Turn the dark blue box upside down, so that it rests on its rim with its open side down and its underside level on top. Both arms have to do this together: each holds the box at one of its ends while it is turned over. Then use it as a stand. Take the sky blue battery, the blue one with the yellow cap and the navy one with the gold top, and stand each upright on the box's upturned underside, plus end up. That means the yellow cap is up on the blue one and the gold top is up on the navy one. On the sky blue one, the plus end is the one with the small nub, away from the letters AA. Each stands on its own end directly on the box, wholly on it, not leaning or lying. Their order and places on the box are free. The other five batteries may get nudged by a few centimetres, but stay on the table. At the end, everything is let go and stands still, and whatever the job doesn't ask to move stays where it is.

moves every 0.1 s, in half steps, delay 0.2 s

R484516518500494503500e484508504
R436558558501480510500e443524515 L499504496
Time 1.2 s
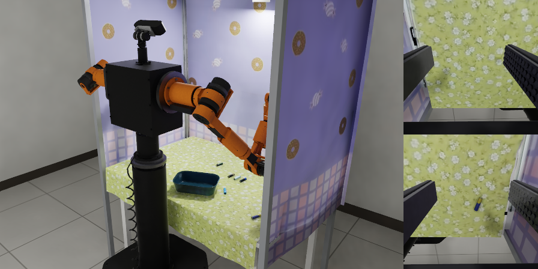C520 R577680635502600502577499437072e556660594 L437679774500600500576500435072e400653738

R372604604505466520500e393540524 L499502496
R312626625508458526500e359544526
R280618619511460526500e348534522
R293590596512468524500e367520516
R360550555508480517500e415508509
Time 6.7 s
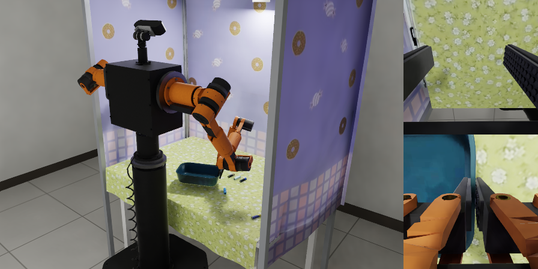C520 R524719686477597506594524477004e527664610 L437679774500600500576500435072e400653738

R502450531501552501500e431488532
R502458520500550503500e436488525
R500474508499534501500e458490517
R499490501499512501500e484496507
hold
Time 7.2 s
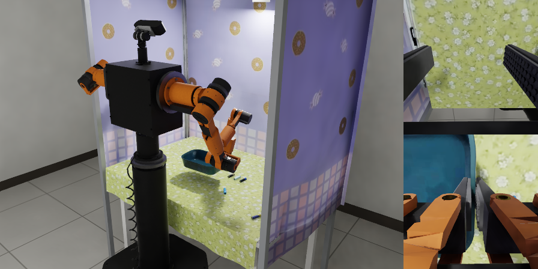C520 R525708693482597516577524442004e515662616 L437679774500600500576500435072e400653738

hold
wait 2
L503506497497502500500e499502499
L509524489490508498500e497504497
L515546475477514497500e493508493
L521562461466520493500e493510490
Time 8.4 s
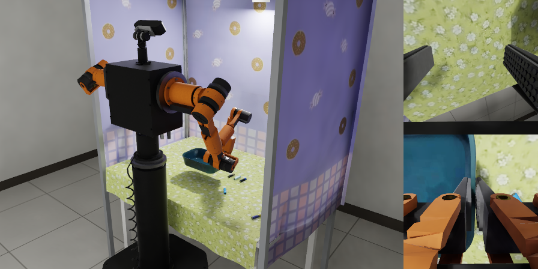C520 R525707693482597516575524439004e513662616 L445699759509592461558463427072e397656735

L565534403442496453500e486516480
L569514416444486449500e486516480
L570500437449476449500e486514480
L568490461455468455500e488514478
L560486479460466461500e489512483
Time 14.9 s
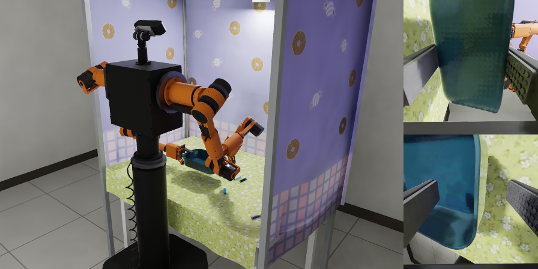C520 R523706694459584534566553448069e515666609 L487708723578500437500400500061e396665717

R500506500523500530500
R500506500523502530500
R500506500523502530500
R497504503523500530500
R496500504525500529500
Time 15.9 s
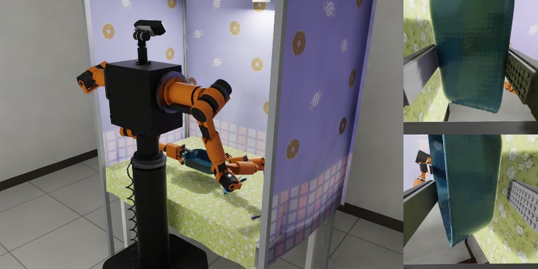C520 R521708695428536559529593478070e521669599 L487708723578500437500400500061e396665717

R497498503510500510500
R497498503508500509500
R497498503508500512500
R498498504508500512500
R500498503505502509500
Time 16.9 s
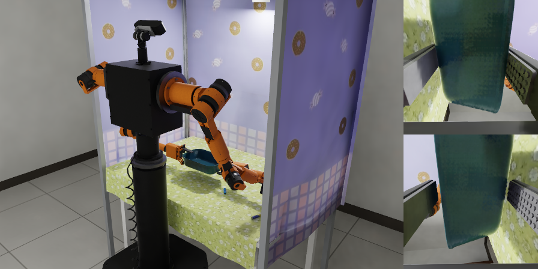C520 R519708696423509563508600495070e529667601 L487708723578500437500400500061e396665717

R500498503507500507500
R501500501503500503485
R500500500501500501485
R500500500500500500489
hold
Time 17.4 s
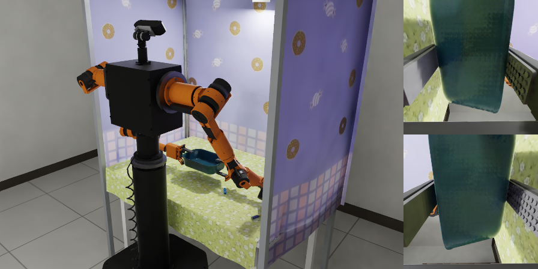C520 R518708697422501563501600500064e535665602 L487708723578500437500400500060e396665717

hold
hold
R500500500500500500506
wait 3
R500500500483500514500 L500500500485500514500
R500500500467500529500 L500500500468500527500
R500500500449500542500 L500500500449500542500
R500500500433500555500 L499500501433500555500
R500500500427500560500 L500500500426500559500
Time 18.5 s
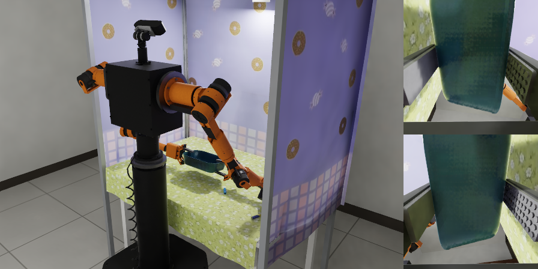C520 R519708697422501563490599487060e535665602 L488708723578500437511401513060e396665717

R500500500422500563500 L500500500422500563500
R500500500420500564500 L500500500423500564500
R500500500423500564500 L501500501423500564500
R501498501423500564500 L501500501422500563500
R501500501420500564500 L501498501422500563500
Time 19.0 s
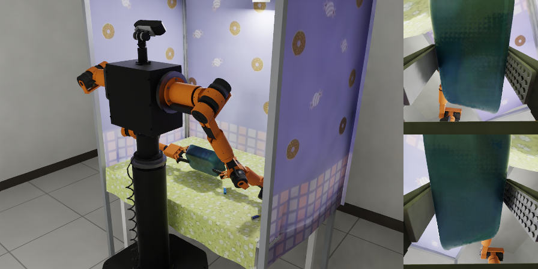C520 R518708697422501563441534427060e535664603 L487708722578500437559467573060e398664716

R500500500420500564500 L500500500423500564500
R501500501423502564500 L500500500423500564500
R501500501423502564500 L501500501423500564500
R501500501422500563500 L501500501423500564500e500500503
R500500500427500560500 L501500501427500560500e499500501
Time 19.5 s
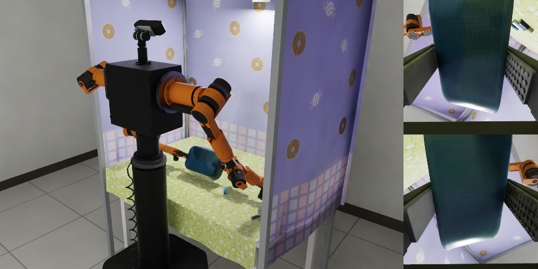C520 R518707697422500563451437440060e535664603 L487707722578500437549563560060e401663716

R500500500432500556500 L500502500432500556500
R501500501446500542500 L500500500448500544500
R500500500461500531500 L501500501462500530500
R500502500481500515500 L500502500481500515500
hold
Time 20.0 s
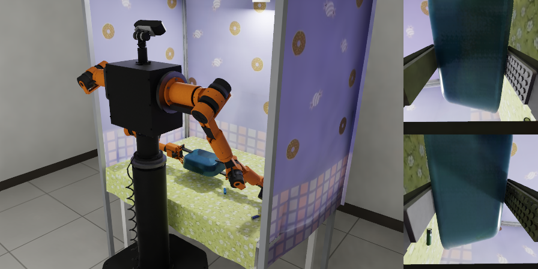C520 R519707697422500563495400495060e534664604 L488707722577500437505600505060e402663716

hold
hold
hold
L500500500500500500514
L500500500500500500513
L500500500500500500510
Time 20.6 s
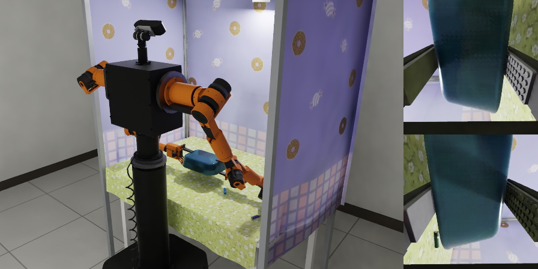C520 R519707697422500563499400499060e534664604 L488707722577500437501600500060e402662717

hold
hold
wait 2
L491502508509500495500
R503500497 L481504515517500486500
R503500497 L480502516517500486500
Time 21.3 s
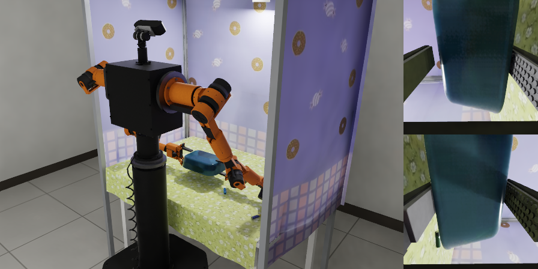C520 R519708697422501563498400500060e534664604 L487707722577500437501600502071e402662717

R503500497 L481502518517500486500
R504500496 L480502519520500484500
R504500496 L480502516517500484500
R493506501495494494500 L484496512524500494500
R480512502490488487500 L488490511530500502500
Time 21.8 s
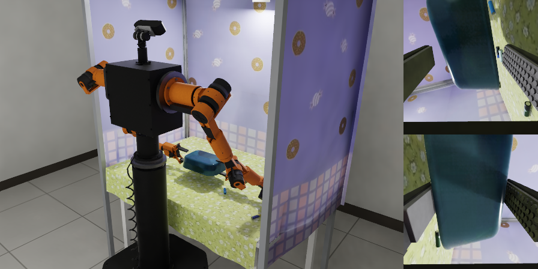C520 R519708696422501563498400500060e534664604 L483708727578501437514597519071e399662721

R484510504492492488500 L493492501521500502500
R481510504492492488500 L490494504523502503500
R476514504491488484500 L488492508531504504500
R481510504493490490500 L493494504521502502500
R484508504493490490500 L493492504521504502500
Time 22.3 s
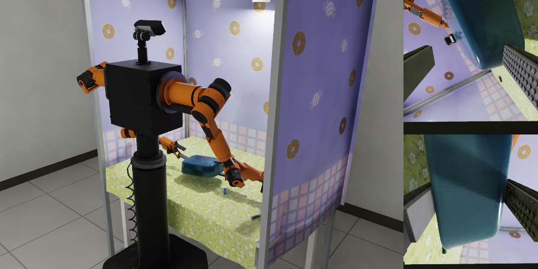C520 R516711696419514556488401507060e531663606 L479706730577516438516589543071e398666712

R480512505491488484500 L488490508531506504500e483512485
R483510502492490488500 L491492505523504503500e479510489
R489510502491496484514 L490494504523506503500
R491512505487500474512 L487490510532508505500
R494516503488500476509 L486488511535510505500
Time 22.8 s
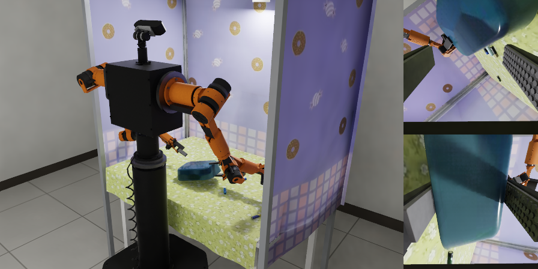C520 R512713697416528547475404513061e528662610 L476704732574533441516577562071e396668708

R499520499491500481500 L487488510535512505500
R509522495493500490500 L494494505520508503500e479506506
R513522493497500494500 Le476506509
R509514495
R507514496
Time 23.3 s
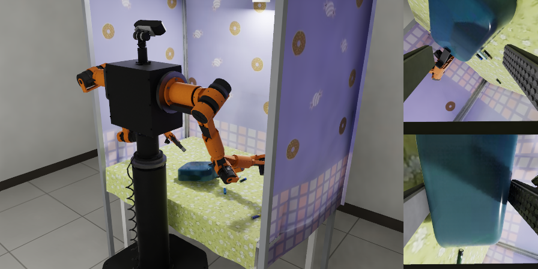C520 R512718697423545544460411521070e521663610 L474701734567550445519560578071e394669707

R510522496500500503500
R507514496
R507514496 Le483504505
R510522496 Le479504506
R507514496
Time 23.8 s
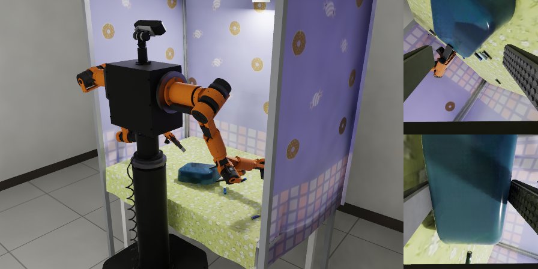C520 R513722696422545544460411522071e524664609 L474701734567550445519560578071e392669708

R514504492
R522500488
R521500491
R519500491503500500500
R517500489 Le483502505
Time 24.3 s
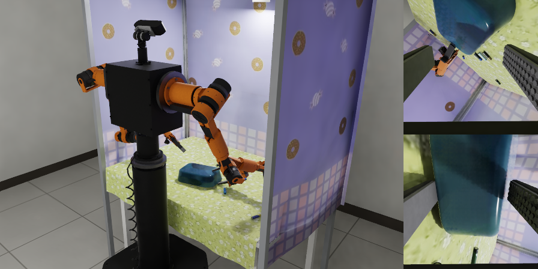C520 R517725694423546544460411522071e527664608 L474701734567550445519560578071e391670708

R516500491 Le483502505
R514498492
R511494495503496497500
R509490497507494496500
R506490497507496496500
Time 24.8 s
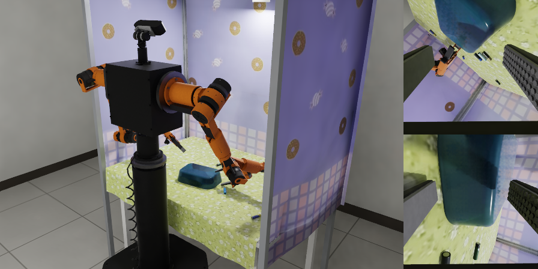C520 R521725691422545544460411520071e530663607 L474702734567550445519560578071e389670709

R506492497507498496500
R506492497507496496500
R504492496506496497500
R503494497
R501496499501498499469 Le487502504
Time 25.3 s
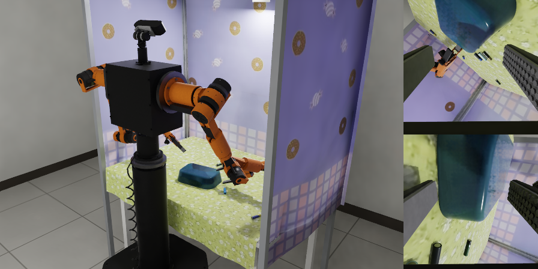C520 R523722691422545544456411513071e531663607 L474702734567550445519560578071e388670709

R503496500503498497469 Le486502505
R503496500504498496478
R501496499
R501496499503498500500
R501496499504498499500
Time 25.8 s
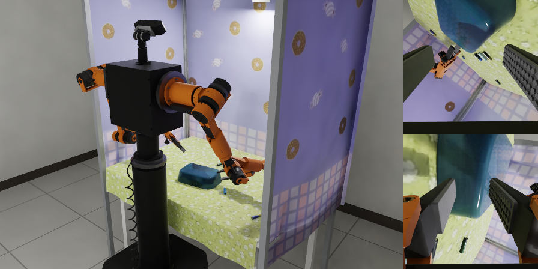C520 R524720691422545544454412509037e531663607 L474702734567550445519560578071e387670710

R501494499
R501496499503498497500
R501496499
R503496500503498500500
R503496500504498499500
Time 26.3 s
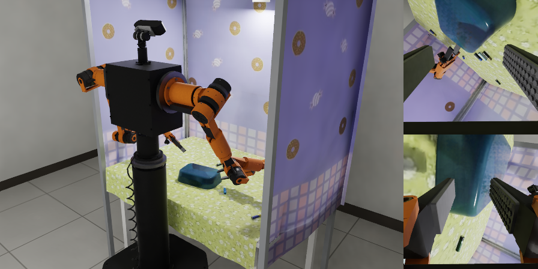C520 R525719690422545544452412506038e531663607 L474702734567550445519560578071e387670710

R501496499
R501496499503498497500
R501496499
hold
hold
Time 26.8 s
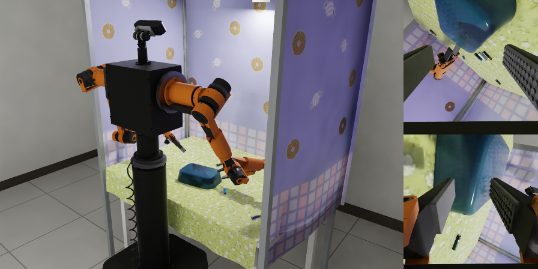C520 R525718690422545544451413503038e531663607 L474702734567550445519560578071e387670710

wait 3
R494494497497492497500e501494510
R483480488485476487500e503482535
R485462478470462471500e502466561
R501446472462458459500e502454575
R524434470459466454500e502450575
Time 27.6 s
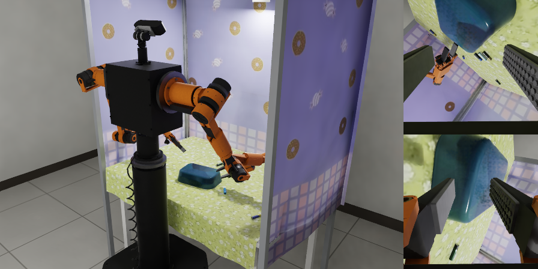C520 R523715687421554530444417504038e531661611 L474702734567550445519560578071e387670710

R535434473465478457500e501454562
R527454485478488471500e500468541
R511480498492496488500e501486516
R500496500
hold
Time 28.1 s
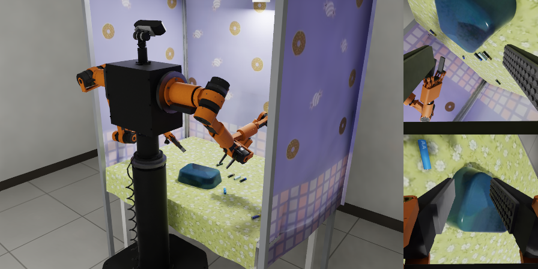C520 R528701681442581494419442509038e531651627 L474702734567550445519560578071e387670710

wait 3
R499516496495498494500e493502501
R495554483482494475500e472508502
R495588469473490454500e445514500
R503596462472484441500e428516499
R517580468476480437500e426514498
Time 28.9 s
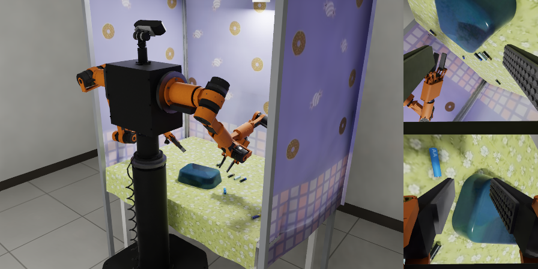C520 R528709678454587484411455512038e528651627 L474702734567550445519560578071e387670710

R522550482485480446500e438510498
R516524493493486466500e459506497
R504508499499494487500e484504498
hold
hold
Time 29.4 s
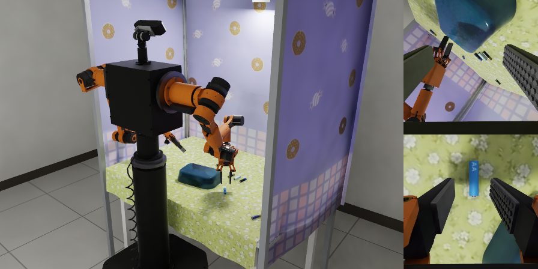C520 R532723673498594467400499502038e513654627 L474702734567550445519560578071e387670710

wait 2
R499510496
R500522492
R500524492
R500522492
R499524490
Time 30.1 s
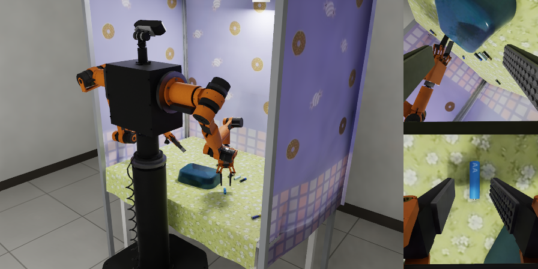C520 R532726672500594467400500501038e512655626 L474702734567550445519560578071e387670710

R500522492
R500516494
R499514496
R500508497500498500473
R501502499500498500473
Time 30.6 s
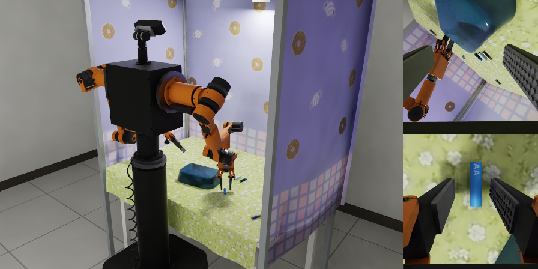C520 R532731670500594467400500502038e512657624 L474702734567550445519560578071e387670710

R500500500500500500482
hold
hold
hold
R500488500
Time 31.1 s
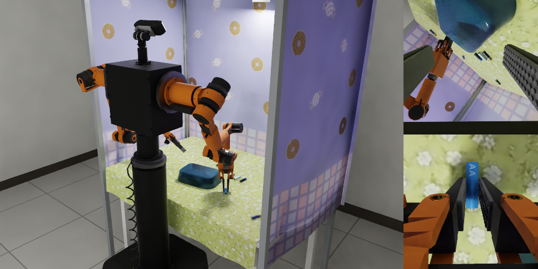C520 R532732670500594467400500501013e512657623 L474702734567550445519560578071e387670710

R500476500
R500472500
R499476501
R500476500
R500474500
R500472500
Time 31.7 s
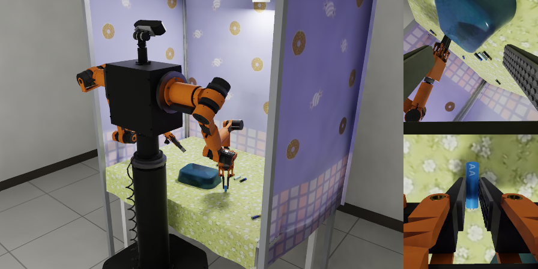C520 R532727669499594466400500501013e512657623 L474702734567550445519560578071e387670710

R500476500
R500488500
hold
hold
hold
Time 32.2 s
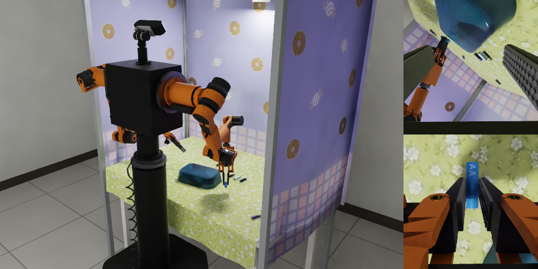C520 R532722669499594466400500501013e512656624 L474702734567550445519560578071e387670710

R496498504501498504500e503498503
R481492515505490514500e508496506
R465484527509482527500e515494508
R454472535516476537500e522492509
R446458545523472545500e527492508
R445444549528466548500e529488511
